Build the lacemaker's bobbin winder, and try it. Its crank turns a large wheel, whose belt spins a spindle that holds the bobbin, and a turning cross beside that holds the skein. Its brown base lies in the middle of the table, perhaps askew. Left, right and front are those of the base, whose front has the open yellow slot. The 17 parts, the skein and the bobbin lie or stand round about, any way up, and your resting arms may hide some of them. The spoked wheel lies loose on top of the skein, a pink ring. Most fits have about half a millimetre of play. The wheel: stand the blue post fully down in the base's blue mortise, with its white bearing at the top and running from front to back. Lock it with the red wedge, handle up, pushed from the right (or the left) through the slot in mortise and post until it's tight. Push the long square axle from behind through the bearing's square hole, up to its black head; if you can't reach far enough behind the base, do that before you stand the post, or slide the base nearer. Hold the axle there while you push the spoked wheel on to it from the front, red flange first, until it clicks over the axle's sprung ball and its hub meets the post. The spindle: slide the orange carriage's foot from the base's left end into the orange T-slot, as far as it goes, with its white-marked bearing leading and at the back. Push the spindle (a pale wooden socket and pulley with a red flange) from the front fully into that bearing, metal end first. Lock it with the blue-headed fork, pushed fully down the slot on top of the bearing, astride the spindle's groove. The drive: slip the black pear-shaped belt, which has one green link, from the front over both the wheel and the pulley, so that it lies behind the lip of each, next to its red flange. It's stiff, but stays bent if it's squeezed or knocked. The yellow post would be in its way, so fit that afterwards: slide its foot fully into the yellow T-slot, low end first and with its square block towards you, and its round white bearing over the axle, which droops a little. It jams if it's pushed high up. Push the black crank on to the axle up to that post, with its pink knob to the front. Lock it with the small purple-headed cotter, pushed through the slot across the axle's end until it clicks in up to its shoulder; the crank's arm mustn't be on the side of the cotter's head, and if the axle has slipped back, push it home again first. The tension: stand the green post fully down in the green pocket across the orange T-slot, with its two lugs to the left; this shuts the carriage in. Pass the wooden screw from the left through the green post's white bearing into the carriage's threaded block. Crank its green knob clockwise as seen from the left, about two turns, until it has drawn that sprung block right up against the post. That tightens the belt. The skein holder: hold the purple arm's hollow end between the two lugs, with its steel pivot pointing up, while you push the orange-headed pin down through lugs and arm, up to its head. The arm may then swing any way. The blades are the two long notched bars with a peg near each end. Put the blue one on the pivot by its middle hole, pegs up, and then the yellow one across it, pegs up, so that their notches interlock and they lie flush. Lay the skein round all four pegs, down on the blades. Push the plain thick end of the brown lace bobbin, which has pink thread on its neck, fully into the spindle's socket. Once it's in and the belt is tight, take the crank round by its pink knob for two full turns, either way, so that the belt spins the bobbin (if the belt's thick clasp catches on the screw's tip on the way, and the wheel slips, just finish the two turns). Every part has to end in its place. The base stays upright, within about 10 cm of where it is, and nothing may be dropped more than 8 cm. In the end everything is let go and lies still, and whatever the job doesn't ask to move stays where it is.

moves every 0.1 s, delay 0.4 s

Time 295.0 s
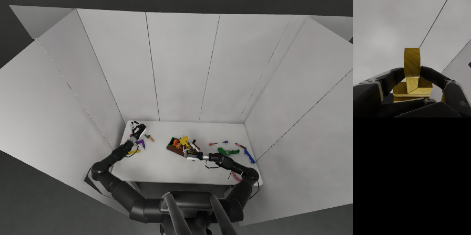C550 R525737391464478591413543476015e624735333 L420730436449462577560549564010e398708329

L501504499498501496530
L502508498496501492530
L508517497491501484516
L515525497487502476505
L525530494484504472500e499516496
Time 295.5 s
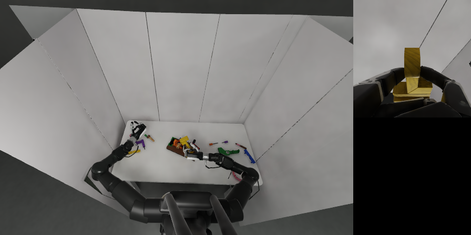C550 R525736391464478591413543476015e624735333 L420731436449463577561548563017e397708329

L530533491483504470500e499519495
L537537486482504468500
L540537483482504469500
L545532480483504469500
L548528478483504469500
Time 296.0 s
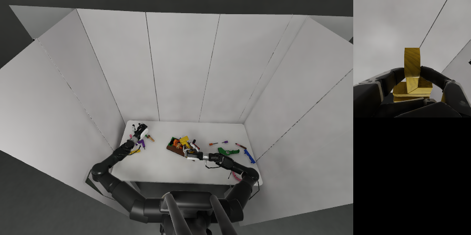C550 R525736391464478591413543476015e624735333 L426741434444501583578535552036e397710328

L551524475483504469500
L551521474482504469500
L552515472483504469500
L552510471483504469500e505525495
L552505470483504468500e505527495
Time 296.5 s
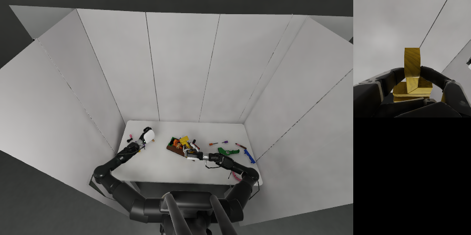C550 R525736391464478591413543476015e624735333 L446756425464555575591502542036e398718327

L551503470483503467500
L548499471483502468500
L546494472483501468500
L542488475484500468500
L540486475483501467500
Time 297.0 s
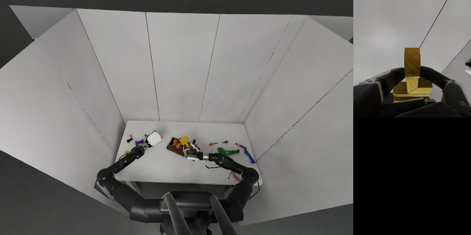C550 R525736391464478591413543476015e624735333 L470760411508585552584466543036e400727326

L537485477483500467500
L533484479483499468500
L530482481483499468500
L527481483483499467500
L522481486482499467500e524539487
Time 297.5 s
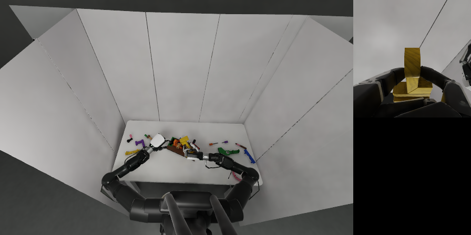C550 R525736391464478591413543476015e624735333 L491753397557579523557442558036e404739323

L519483488482498468500e527539486
L514485490482497467500
L512486491481498467500
L508489494481498467500
L506491496481497468500
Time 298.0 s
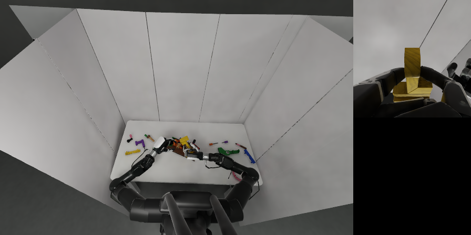C550 R525736391464478591413543476015e624735333 L503742390591541505522442579036e412754319

L504497497481497468500e527524484
L502500498481497468500e526521484
L501507499480497469500
L502512499480498469500
L506514500482498471500
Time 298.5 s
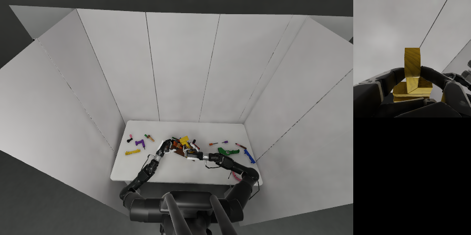C550 R525736391464478591413543476015e624735333 L507735387599487504492470595036e426769311

L509515502483498473500e535517484
L514508504488499482500e528509497
L520499504493500491500
L517492503498500495500
L513489502
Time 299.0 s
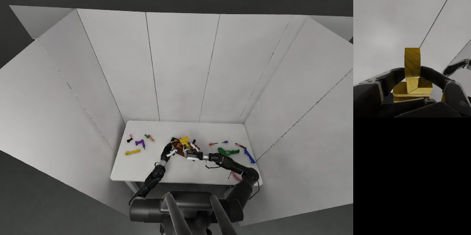C550 R525736391464478591413543476015e624735333 L507738388580444519484511598036e440778303

L507493501e500497510
L504497500e496497507
L503498500
hold
hold
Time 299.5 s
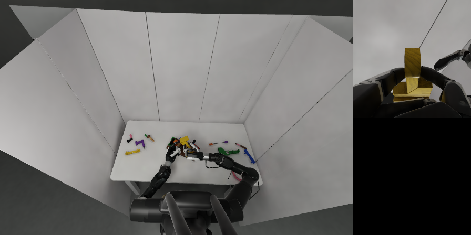C550 R525736391464478591413543476015e624735333 L513738389572435526485522596037e449781303

hold
L502498501
L504496502
L507493503500501500500
L510492504e500495514
L509492503e500495514
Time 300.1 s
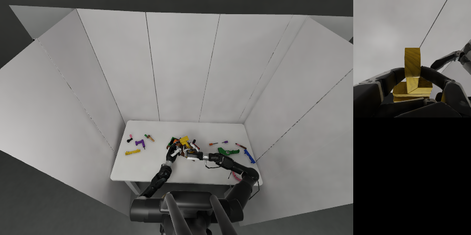C550 R525736391464478591413543476015e624735333 L514737389572435526485522596037e449780305

L508492502
L504495501
L502498500
hold
hold
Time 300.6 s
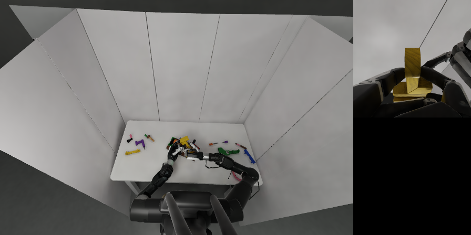C550 R525736391465478591413543476015e624735333 L517734390572436526485522596037e450779309

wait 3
L502500500500500500493
L503500501500500501492
L503500501500500501486
L502500502500500500488
L502500501500500500477
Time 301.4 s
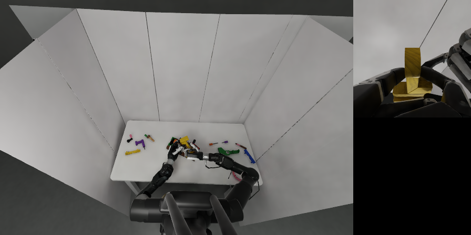C550 R525736391465478591413543476015e624735333 L517734391572436525485522597037e450779310

L500500501500500500480e496498504
L499500501500500500484e496498504
L500500500500500501484
L500500500500500501484
hold
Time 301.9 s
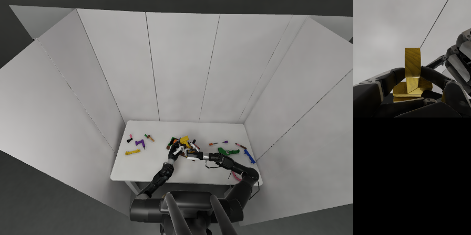C550 R525737392465478591413543477015e624735333 L518733391572435525486522597020e450778311

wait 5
R499500499500499500518
R500500500500500500518
R500500500500500500512
R500500500500500499505
hold
hold
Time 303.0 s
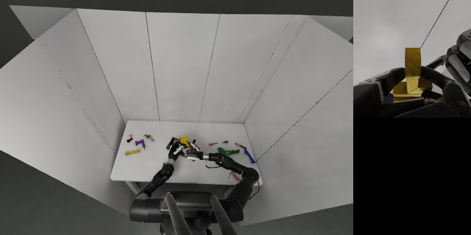C550 R525737392465478591413543477018e624735333 L518734391573436526485522596020e450778311

hold
hold
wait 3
R502499497
R503498493
R504495485
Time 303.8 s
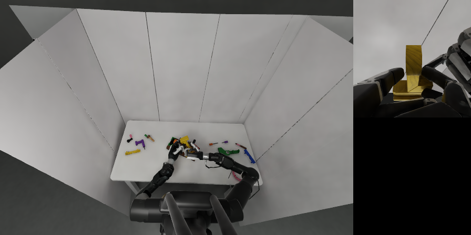C550 R525736392465478591413543477023e624735333 L518734391573436526485522596020e450778311

R505493479499501501500
R510490477499502501500
R514488478499503501500e519483489
R531485494499507502500e525476483
R544484507498510502500
R559483522498514503500
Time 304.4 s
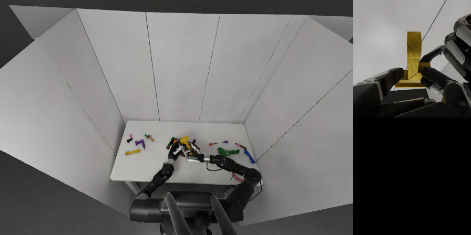C550 R526734385465478591413544477023e627733330 L518734391573436526485522596020e450778311

R567483531497517503500
R572487534497519503500
R572488533497519503500
R572491533496518503500
R572491533497518502500
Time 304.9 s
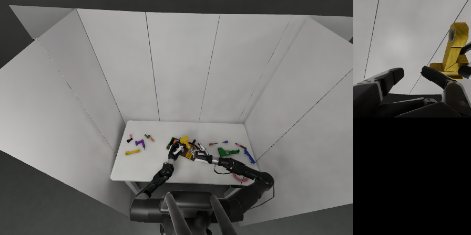C550 R544727385479482596408538488023e638723321 L518734391573436526485522596020e450778311

R573493533497518502500
R572494533497518503500
R572496533497519503500
R572497533497519503500
R565500530497516504500
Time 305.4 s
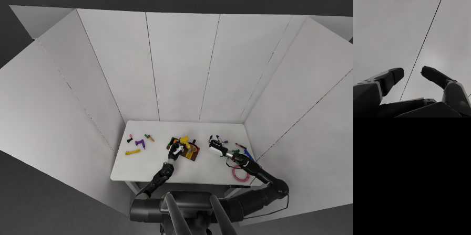C550 R577722400509488599406533513023e646713309 L518734391573436526485522596020e450778311

R560502529497515504500
R542502521498511502500
R528500514499507501500e498507504
R511500507500503501500e498507502
R504500503
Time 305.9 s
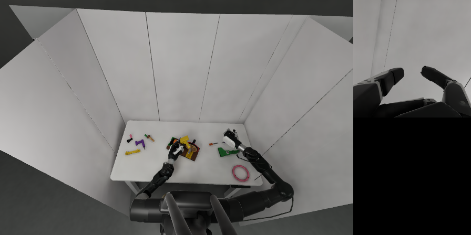C550 R610722414538496593412529537023e647710305 L518734391573436526485522596020e450778311

R501503501
hold
hold
hold
hold
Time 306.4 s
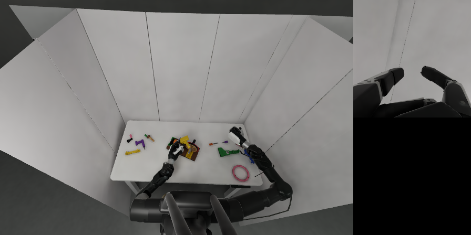C550 R620721418546498589415528544023e647711307 L518734391573436526485522596020e450778312

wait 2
L500492498504499502490
L500484497508499504490
L503467492516498509490
L504452489524496513490
L507443483529496515490
L510442479532496516490
L512445474533497516490
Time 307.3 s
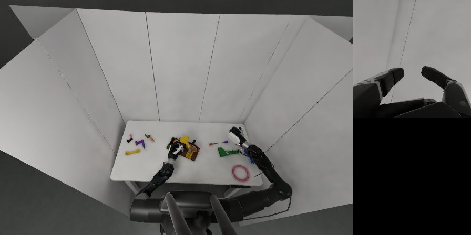C550 R620722418546498589415528545023e647711307 L518730390575438523483515597020e449777313

L514448471533497516490
L514454467533497516490
L515458464534497516490e485470531
L516466462534497515490
L517470461534497515490
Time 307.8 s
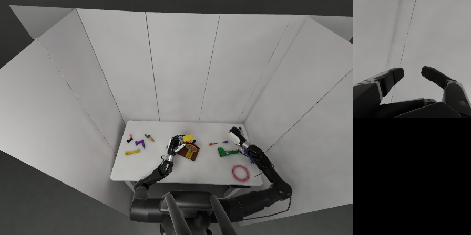C550 R620722418546498589415528545023e647711307 L521705381588452501477460589020e445770325

L517477459534498515490
L516482459534497515490
L515490460534497514490
L515495461535497514490
L514502463534498514490
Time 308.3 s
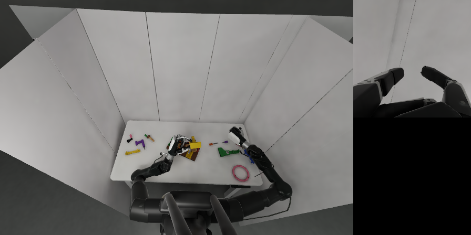C550 R620722418546498589415528545023e647711307 L528689363597479488487414549020e440757338

L513506465534498513490e493475513
L511511469534497513490e493477511
L509515472534497513490
L507519477534497512490
L506522481535497512490
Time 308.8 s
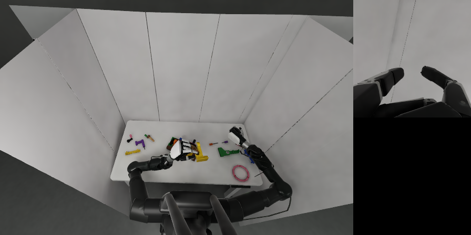C550 R620722418546498589415528545023e647711307 L535687343599508491507401490020e435744346

L504525486534496512490
L502526490534496511490
L500528495535497510490
L499528499535497510490
L497527504534497510490e488461505
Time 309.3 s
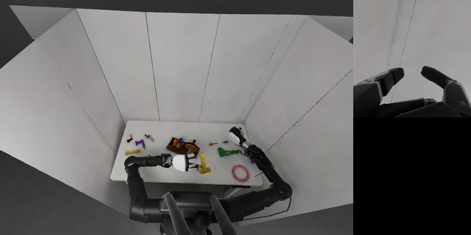C550 R620722418546498589415528545023e647711307 L539697331596527509526428436020e432733351

L495525507534497509490e488458504
L493523512535497509490
L492521515535497508490
L491518519535497507490
L490516521535497507490e491464498
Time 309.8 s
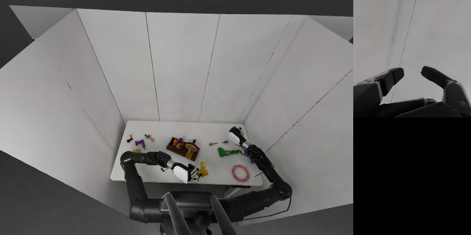C550 R620722418546498589415528545023e647711307 L539713330590528533539483409020e428721353

L489512523535497506490e491461497
L488509525536498506490
L490504524533498505490
L491503522530498504490
L493501516521499502490e497478497
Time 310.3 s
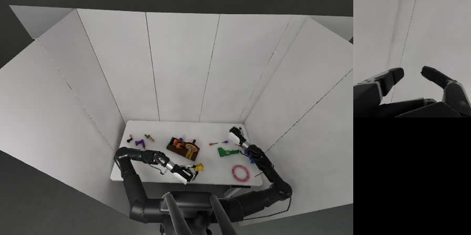C550 R620722418546498589415528545023e647711307 L536724339586509551542543420020e424708353

L495501510512499502490e498478498
L497499505507500501490
L499497503503500500490
L500497501
L500498501
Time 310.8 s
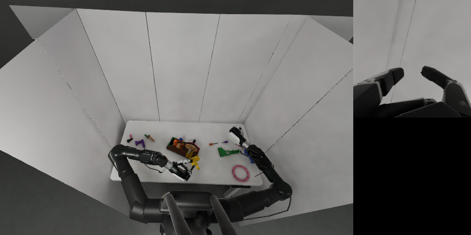C550 R620722418546498589415528545023e647711307 L532728349584488552541577451020e421699352

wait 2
L499505503498498498490
L498512506495496497490
L495530510487492494490
L493544514481488492490e492544494
L490559517476485490490e491557489
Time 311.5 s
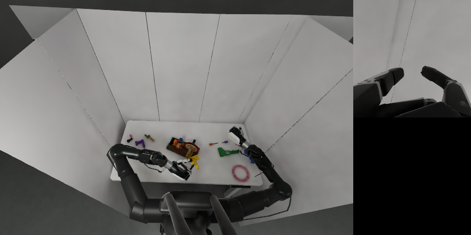C550 R620722418546498589415528545023e647711307 L532727350584485552541579454020e421697351

L489565517474484489490
L489569517472484488490
L489570517471484488490
L489570517472483488490
L490569516473483488490
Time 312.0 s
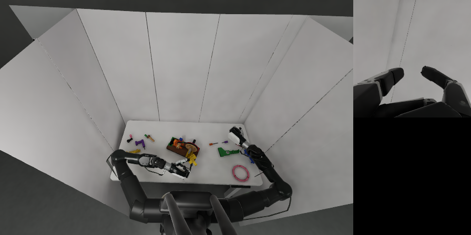C550 R620722418546498589415528545024e647711307 L530742358572490568559560446020e418713348

L491565515474485489490e510564464
L493561515476486489490e514561463
L497546515482488491490
L502534513487492494490
L505516509494497496490e514523488
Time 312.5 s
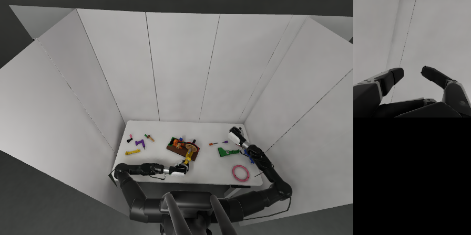C550 R620722418546498589415528545024e647711307 L525771368552513585582522447020e418739338

L506504508e511519488
L504501503
L504502499
L502502498
L502501498
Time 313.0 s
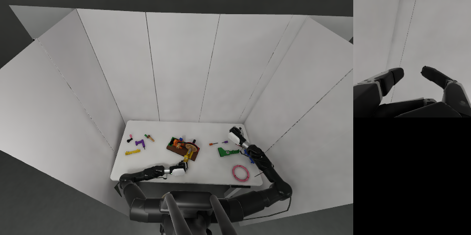C550 R620722418546498589415528545024e647711307 L523786376541527587590503456020e423755329

L502501498
L502500498
L502500498
hold
hold
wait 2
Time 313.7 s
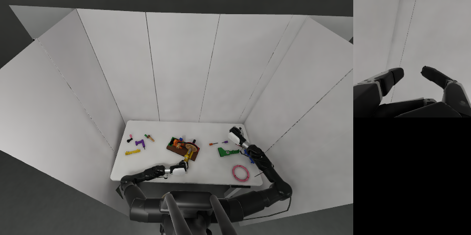C550 R620722418546498589415528545024e647711307 L524787377541527587590502456020e424758327

L501500500499503498490
L502501500499506495490
L502501502499507494490e510511496
L503500503499507494490e513513494
L502501503498503496490
L501503501
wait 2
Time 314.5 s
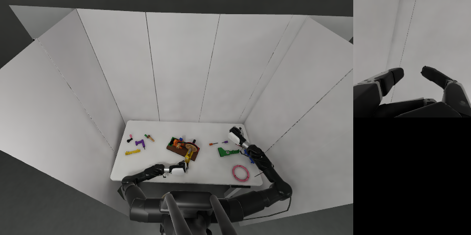C550 R620722418546498589415528545024e647711307 L526786376552525582585496448020e426760327

hold
L501500501499499499490
L503500502498498499490
L503500504
L502500505e508510492
L501499507501499499490e509511491
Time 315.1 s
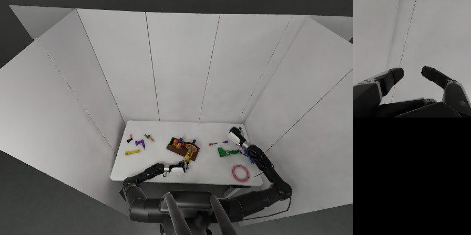C550 R620722418546498589415528545024e647711307 L526787376553525581584494446020e428762326

L501498507
L501498507
L501497508
L501497508e506505498
L501497508e506505497
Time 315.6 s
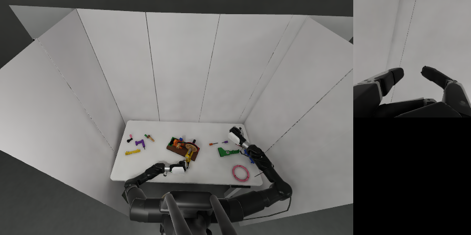C550 R620722418546498589415528545024e647711307 L527787377553526580584492447020e430764324

L501497508501497499490
L501498507501497499490
L500498507501497500490
L500498507
L500498507
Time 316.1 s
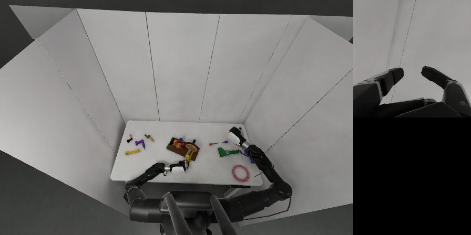C550 R620722418546498589415528545024e647711307 L527787377554526580584492446020e432766323

L500497507
L500497507
L500497507
L500498507
L500498507
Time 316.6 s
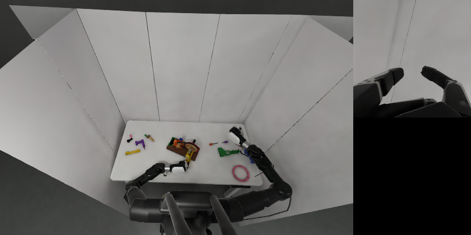C550 R620722418546498589415528545024e647711307 L527787377554526580584492447020e432766322

L500498507
L500499505503498502490
L500502502505498505490
L499499505502499504490
L497495507
L497493507497499496490e504503498
L498492507494497490490
L500496504497496491490
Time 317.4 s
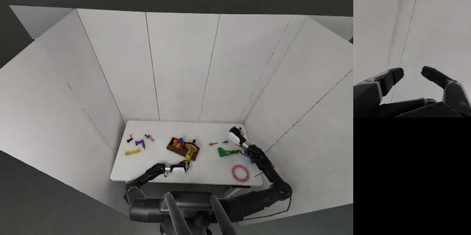C550 R620722418546498589415528545024e647711307 L528787377552525581585496447020e432766322

L502500501501496495490
L502499502503498501490
L500498504503500505490
L499498506502500504490e500499502
L498498506e502501500
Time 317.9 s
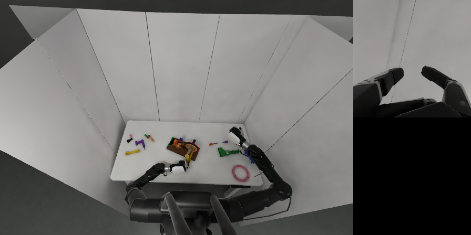C550 R620722418546498589415528545024e647711307 L527787377553526580585487448020e433768320

L499496505
L499497505
L499498505
L499498504
L499498504
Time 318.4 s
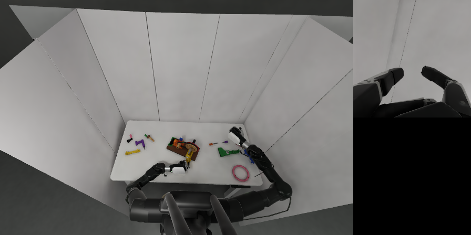C550 R620722418546498589415528545024e647711307 L528787377553526581584492447020e433769320

L499498504
L499498504
L499498504
L499498504
L499498504
L499498504
L499499502
L499500499500499499490
L497501497
L496501495501500500490
L497502495
L497502495
L497503494
L498503494
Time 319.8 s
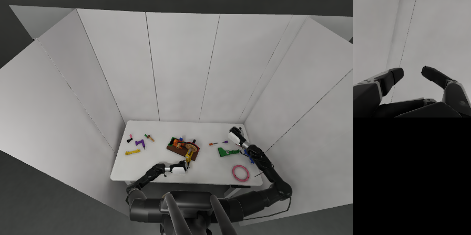C550 R620722418546498589415528545024e647711307 L527787377552526581585491448020e433769319

L499502495
L499502496
L500502496
L500502496
L500501497
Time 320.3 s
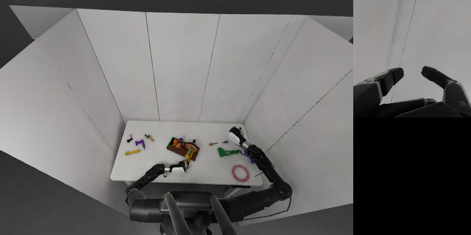C550 R620722418546498589415528545024e647711307 L527787377552525582585492449020e433769318

L500501498
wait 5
L500500501500499501490
L500500502
L500499504500498501490
L500499506
L501498506
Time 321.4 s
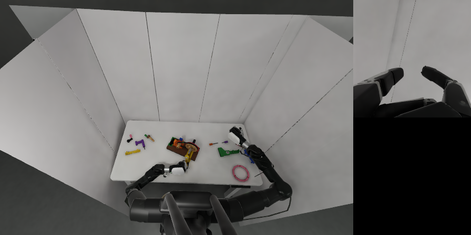C550 R620722418546498589415528545024e647711307 L526787376552525582585492448020e432769318

L502499506
L502498507501500500490
L502497508e507503501
L502496507501499499490e507503500
L502496508
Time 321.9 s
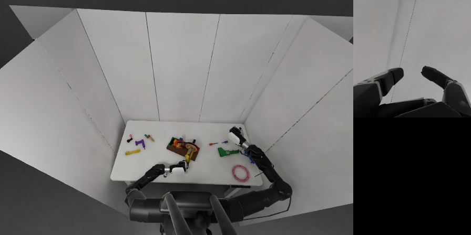C550 R620722418546498589415528545024e647711307 L526787377551525582586493449020e433769318

L502497507
L502497507
L502497507
L502497507
L502497507
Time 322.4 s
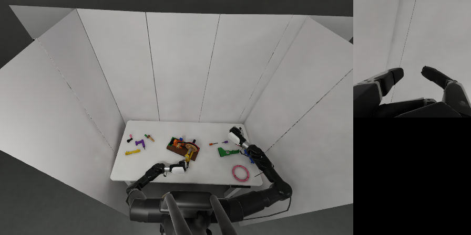C550 R620722418546498589415528545024e647711307 L526787378552525582585494448020e434770318

L502497507
L502497507
L502497507
L502497507
L502497507
L502497507
L502497507
L502497507
L501498504
L500500501500499500490
hold
L499500499
L499500497
L498501495
L498501496
L498501498499499501490
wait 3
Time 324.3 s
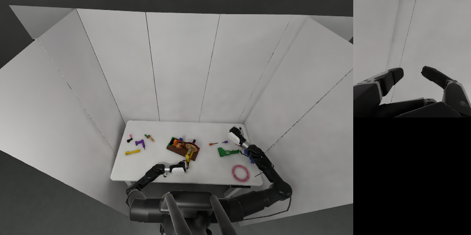C550 R620722418546498589415528545024e647711307 L526787376552524582585493448020e433770317

hold
hold
hold
hold
L498499497
